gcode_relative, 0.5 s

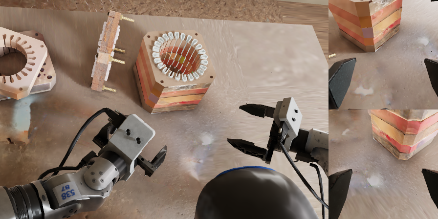R 290 -172 77, 48 79 -39, 85 -53 -1, 81. L 270 26 83, 65 -66 -38, -71 -70 0, 81. Camera 2 199 706, 44 -30 -85, -13 -96 26

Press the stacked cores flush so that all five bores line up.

M2
